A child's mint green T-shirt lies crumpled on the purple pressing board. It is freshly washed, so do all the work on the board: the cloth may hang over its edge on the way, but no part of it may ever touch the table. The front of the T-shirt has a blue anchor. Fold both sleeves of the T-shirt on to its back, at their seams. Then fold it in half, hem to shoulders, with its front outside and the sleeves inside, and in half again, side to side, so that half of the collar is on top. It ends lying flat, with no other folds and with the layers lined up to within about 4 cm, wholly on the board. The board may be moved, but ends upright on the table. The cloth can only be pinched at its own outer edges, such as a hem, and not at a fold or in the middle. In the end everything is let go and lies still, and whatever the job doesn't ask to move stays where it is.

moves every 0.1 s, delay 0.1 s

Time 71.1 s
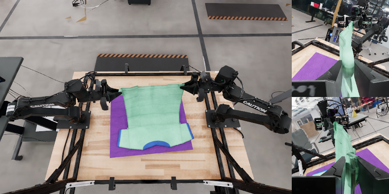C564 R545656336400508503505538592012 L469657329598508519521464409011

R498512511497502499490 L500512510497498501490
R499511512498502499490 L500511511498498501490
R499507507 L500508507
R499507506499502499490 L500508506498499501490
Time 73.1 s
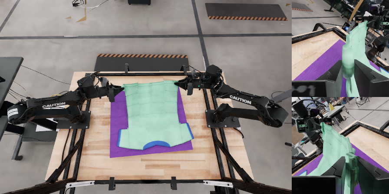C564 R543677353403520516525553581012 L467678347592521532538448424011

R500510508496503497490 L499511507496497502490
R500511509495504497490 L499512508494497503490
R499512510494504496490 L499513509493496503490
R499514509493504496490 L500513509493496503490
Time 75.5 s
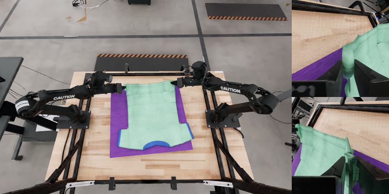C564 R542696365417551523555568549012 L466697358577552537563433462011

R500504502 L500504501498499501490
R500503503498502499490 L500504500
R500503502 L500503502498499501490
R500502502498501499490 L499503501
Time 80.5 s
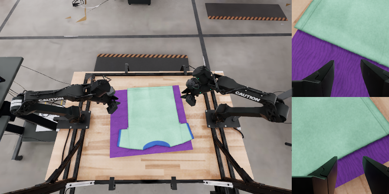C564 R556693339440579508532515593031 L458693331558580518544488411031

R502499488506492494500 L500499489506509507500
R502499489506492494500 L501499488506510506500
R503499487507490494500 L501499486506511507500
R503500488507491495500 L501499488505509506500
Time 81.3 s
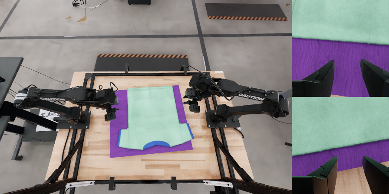C564 R558693329452587508505493600031 L458693320546587516514510402031

R503500487506489494500 L501500486505511507500
R502500488505490495500 L501500488504510506500
R502500489505489495500 L500500488504511506500
R503500487505488495500 L500500487505512506500
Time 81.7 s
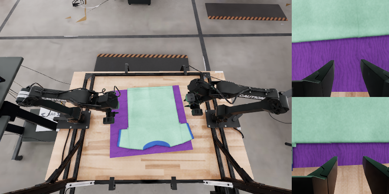C564 R559693325457590508492487599031 L458693316541590515501516401031

R503500488505489495500 L501500487504511505500
R503500489504489495500 L501501487503511505500
R503500487504488495500 L500500487504513506500
R503500488504489496500 L500500488503511505500
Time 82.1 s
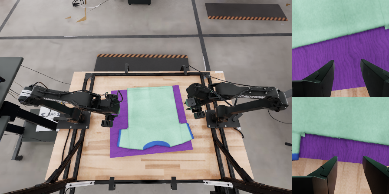C564 R561693319462592506473483595031 L458693311536592513483521404031

R502501488504488496500 L500500488503511505500
R502500488504487495500 L501501486503513506500
R502501489503488495500 L500501488502511505500
R503501489503488496500 L500500488502512504500
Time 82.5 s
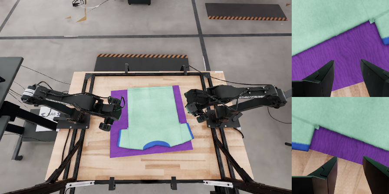C564 R562693315467594505457480588031 L458693306532594511465523409031

R503501487503486495500 L500501487502513505500
R503501489502488496500 L501500488502511504500
R503500489502488496500 L501500488501511504500
R503501487502486495500 L500501486501513505500
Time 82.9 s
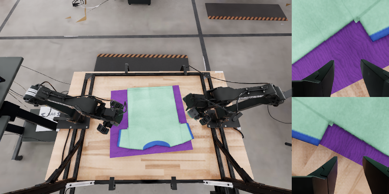C564 R563694310473596502440481577031 L458693301527596508449521417031

R502501489502489496500 L500501489501511504500
R502501489502488496500 L501501489500511504500
R503501487501486495500 L501501487500513505500
R503501490501488496500 L500501489501511504500
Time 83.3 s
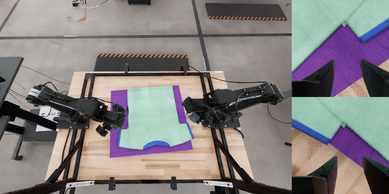C564 R564694305479598500425484564031 L458694296522598504434518427031

R502501489501488496500 L500501488501511504500
R502501487502487495500 L500501487500513505500
R502501489501489496500 L500501489500511504500
R503501489501488496500 L500501489500511504500
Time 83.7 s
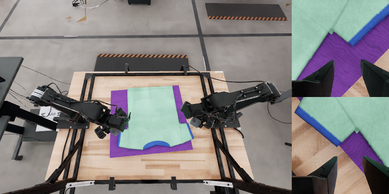C564 R565695301484599499416487553031 L458694292517599501423514438031

R503501488501486496500 L501501486500513505500
R502501490501488497500 L501501489500511504500
R502501489501488496500 L500501489501511504500
R503501487502486495500 L500501487501512505500
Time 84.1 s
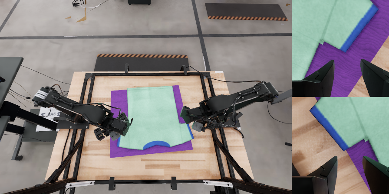C564 R566695297490599498408491539031 L459695288511599500415509448031

R503501490502488496500 L500500488500511504500
R502500490501489497500 L500501490500511504500
R502501489501488496500 L500501489501511504500
R503501489501488496500 L500501489501511504500
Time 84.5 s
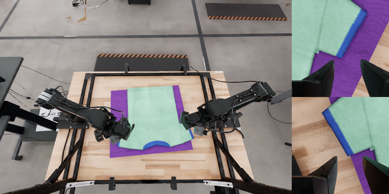C564 R567696292497600499402497519031 L459695283504600499406504465031

R502501490501489496500 L500501490500510504500
R502500491501490497500 L500501490500510503500
R502501491501490496500 L500500490500509503500
R501500492501491497500 L501501492500508503500
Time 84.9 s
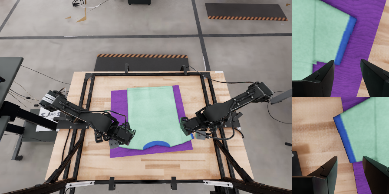C564 R568696289501600500400501506031 L459696280500600499403500476031

R502501493501493497500 L500500493500507503500
R502500494501493498500 L500500493500507502500
R501500494501494498500 L500500493500506502500
R501500495500494498500 L500501495500506502500
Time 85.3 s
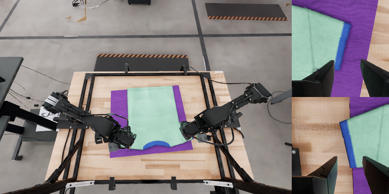C564 R569696286505600502400505496031 L459696277496600499401496486031

R501500496500495498500 L500500495500505502500
R501500496500495498500 L501500495500504502500
R500499496500496499500 L500500496500503501500
R500500497501497499500 L500500497500503501500
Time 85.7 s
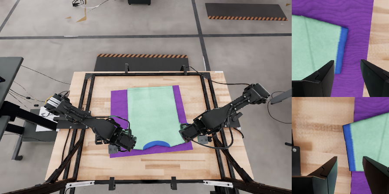C564 R569697285507600502401508490031 L459696276493600500401493491031

R501500497501497499500 L500500497500503501500
R501500497501496499500 L501500496500504501500
R500500497500496499500 L500500496500503501500
R500500498500497499500 L500500497500503501500
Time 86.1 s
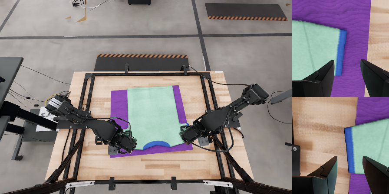C564 R569697284509600504402509485031 L459696274492600500400492496031

R500500497500498499500 L500500498
R501500497500497499500 L500500498500502501500
R501500497500497499500 L500500497500503501500
R501500497500497499500 L500500496500503501500
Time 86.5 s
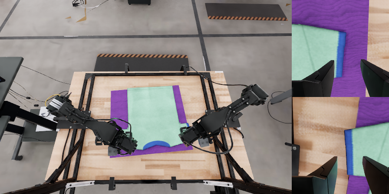C564 R569697283510599504402510482031 L459696274491600501400491498031

R501500497500497499500 L500500497500503501500
R501500498500497499500 L500500497500503501500
R500499498500497500500 L501500497
R500499497500497499500 L500500497500503501500
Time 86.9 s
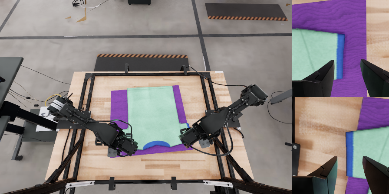C564 R569697282511599504403511478031 L459696273489599501401489502031

R500500498 L500500498
hold
hold
hold
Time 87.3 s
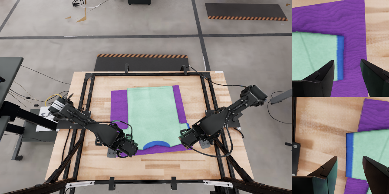C564 R569697282511599505404512477031 L459696272489599501401489504031

R500506499 L501505499
R500511498 L502511498500502501500
R501513498 L502513498
R500512499 L502512499500503500500
R500511499 L502511499
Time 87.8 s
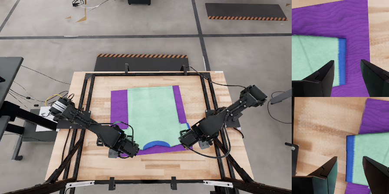C564 R570701281512599505404513476031 L459701272488599502401488506031

R501509499 L502509498500502500500
R500506499 L500505499
R500505500 L500505500
R500506499 L500506500
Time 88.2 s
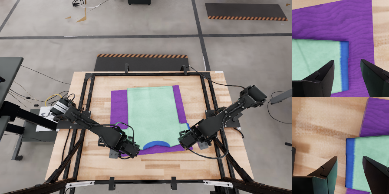C564 R570705281512599505404513476031 L460704271488599502401488508031

R501507499 L500507500500501500500
R501507499 L500506500
R500506500 L500506500
R500505500 L501505500
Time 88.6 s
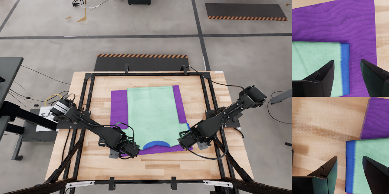C564 R570707281512599505404513476031 L460706271488599502401488509031

R500504500 L500505500
R500504500 L500504500
R500504500 L500503500
R500503500 L500503500
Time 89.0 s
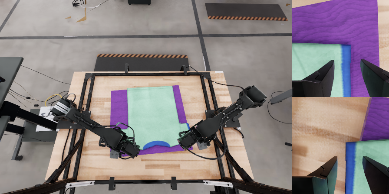C564 R570709281512599505404513476031 L460708271488599502401487509031

R500503500 L500503500
R501503500 L501502500
R501503500 L500502500
R500502499 L499503500
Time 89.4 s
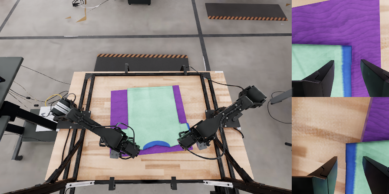C564 R570710281512599505404513476031 L460709271488599502401487509031

R500503500 L499503500
R500503500 L500502500
R500502500 L500502500
R501503500 L500503500
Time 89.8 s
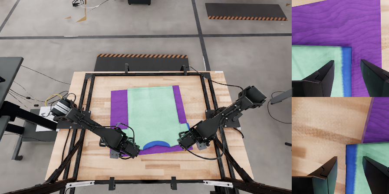C564 R570711281512599505404513476031 L459710271488599502401488509031

R501503500 L500503500
R500502500 L500502500
R500502500 L500502500
hold
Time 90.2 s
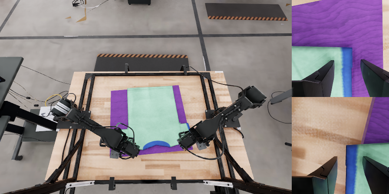C564 R570711281512599505404513476031 L459711271488599502401488509031

R501501500500501500469 L500501500500501500469
R500501500500501500469 L500500499500501500469
R500500499500500501481 L500500499500500500482
R500500500500500500489 L501500500500500500489
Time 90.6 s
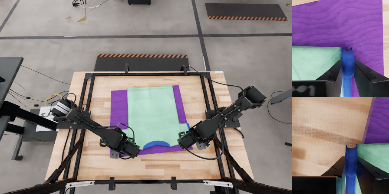C564 R571712281511599505404512477012 L459711271487599502401487510011

R500500500500500500489 L500499500500500500489
R500500500500500500489 L501499500500500500489
hold
hold
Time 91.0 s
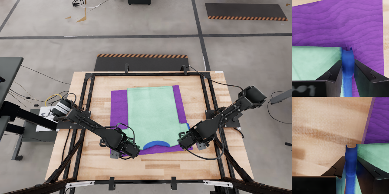C564 R570712281512599505404512477012 L459711271487599502401487509011

hold
hold
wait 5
R498494500498500502490 L501494500498499497490
R497489499496501504490 L502489500497498496490
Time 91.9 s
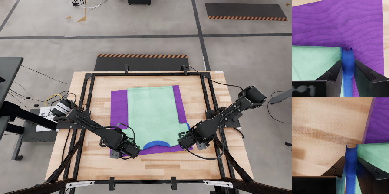C564 R570711281511599504403511477012 L459710271488599502401488509011

R497485499495501505490 L503485500496498495490
R497485499495500505490 L502485499495498494490
R497485499494500505490 L502486499495498494490
R496486499495501505490 L503486500496498495490
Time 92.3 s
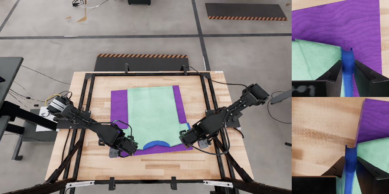C564 R569705281503600496403502477012 L461704271497600495400497507011

R495486499495502504490 L504486501496497495490
R494485498495501504490 L506485501496497494490
R494485499495501505490 L505485500496497495490
R495485499495502505490 L505485500496498495490
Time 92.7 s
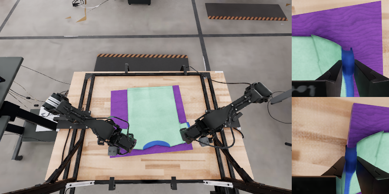C564 R567700280498600491402496479012 L463699271504599490400504504011

R497491500497501503490 L503491500498499497490
R494492499498502502490 L505493500498498497490
R491491498498503503490 L508491500498497497490
R489489498497504503490 L510489500498496497490
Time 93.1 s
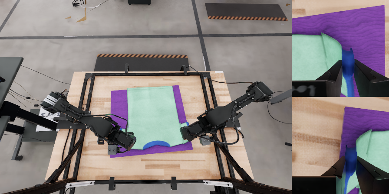C564 R565696280493599487402491482012 L465696271509599487400509500011

R490489499497504503490 L510488501498496496490
R489489499497504503490 L510489501497496496490
R489489499497503503490 L510489501497496496490
R493492499498502502490 L507493501499497498490
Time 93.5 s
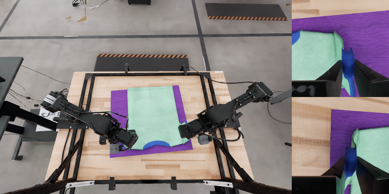C564 R560692280488598484402486488012 L469691272514598485401514494011

R492497499499502497490 L508497500499498503490
R489499498500503493490 L511498501499497507490
R486497498500504492490 L514498502498497508490
R486498498500503492490 L514497501498496508490
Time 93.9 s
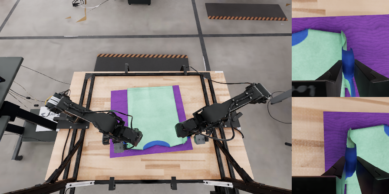C564 R555691279495599484400494492012 L474690272507598483401506489011

R487503498500503493490 L513501501499497506490
R487505498500503496490 L513505501500497504490
R487508499501504497490 L512508500500497504490
R487507499501503497490 L512508501500496504490
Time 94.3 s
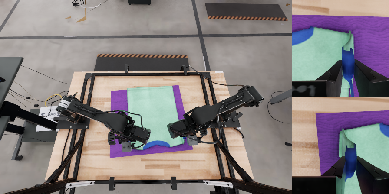C564 R551693278500599484400500496012 L479692272502599483401500486011

R487508499501503496490 L513508501500496504490
R488506499501503497490 L511507500500497503490
R494504499 L506503501
R498501499
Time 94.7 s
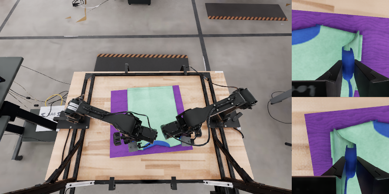C564 R547695278504599486400504500012 L483694273499599484402496481011

R500500500500500500521 L500500500500500500521
R500500500500500500521 L500500500500500500521
R500500500500500500517 L499500499500500501517
hold
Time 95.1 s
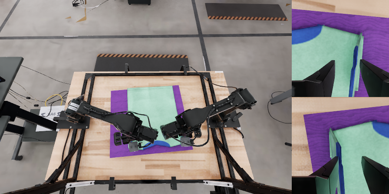C564 R547695278504599486400504500031 L483694273499599484402496481031

hold
hold
hold
R495503501500501504500 L505504502501499496500
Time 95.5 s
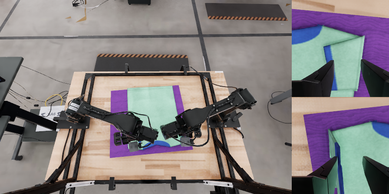C564 R547695278503599486400503500031 L483694273499599484402496481031

R490507502500502507500 L509507504502498492500
R487509502500502509500 L512509505502498491500
R487509503500502509500 L513508505502498491500
R487508503501503511500 L513507505502497490500
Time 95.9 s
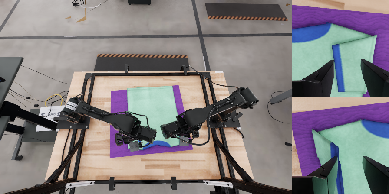C564 R543698279492599486400493502031 L487697274510599486402507480031

R488508503501503511500 L512509506503497489500
R488509503501503511500 L512508506503497489500
R490506502500502508500 L509505504502498492500
R491502505501502510500 L508502507503497491500
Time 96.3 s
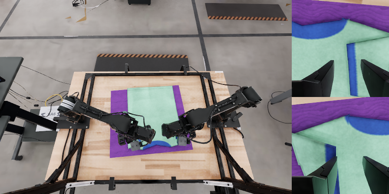C564 R538702280476596488403477506031 L491701277525596490405522476031

R491500509501503513500 L508499510503497488500
R497496511500502508500 L502495512502497491500
R502492510500502502500 L495492510500498498500
R506490509 L494490509
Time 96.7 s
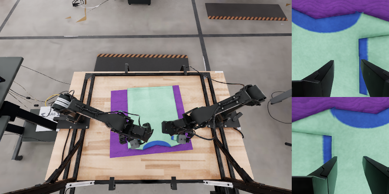C564 R537700284468594489406468509031 L491699281534594494409531474031

R506490509500501499500 L493490509500499501500
R505489510499501499500 L493490509
R506490510499501498500 L492490509499498501500
R506490510499502498500 L493490509
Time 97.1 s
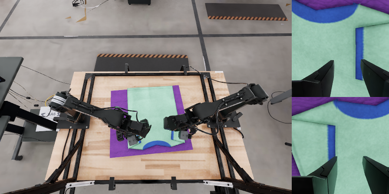C564 R539696288469594489405470512031 L489695284533594494409530472031

R504493506 L496494506
R501497508500503500500 L497498508500497501500
R500500511499506500500 L497500512499495500500
R501501515499508499500 L497501515498494500500
